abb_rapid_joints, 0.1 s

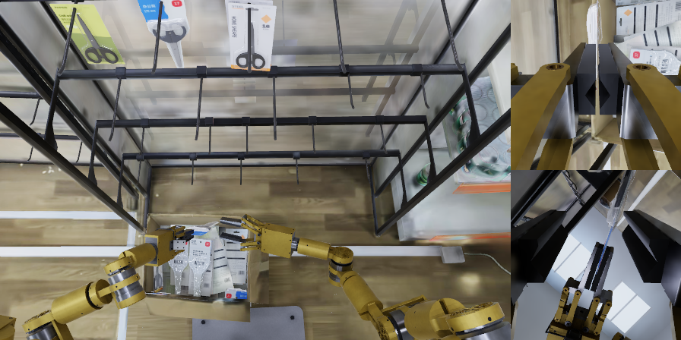R joints -90 92 90 -47 103 55 3, 391 49 520, 31 93 -21, -73 9 -67, 43. L joints 72 82 -37 -107 -5 88 27, 373 158 541, 37 -31 -88, -91 8 -41, 2. Camera 68 -50 1909, 35 -1 -94, -5 -100 -1
T_ROB_R: MoveAbsJ [-90.1,91.8,89.7,-47.2,102.9,55.2,2.6], vmax, fine, tool0;
T_ROB_R: g_MoveTo 43.5;
T_ROB_L: MoveAbsJ [71.7,82.1,-37.1,-106.7,-4.9,87.6,27.2], vmax, fine, tool0;
T_ROB_L: g_MoveTo 1.8;

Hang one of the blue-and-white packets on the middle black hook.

T_ROB_R: g_MoveTo 44.8;
T_ROB_L: MoveAbsJ [75.2,81.6,-35.2,-105.0,1.6,81.6,27.0], vmax, fine, tool0;
T_ROB_L: g_MoveTo 0.0;
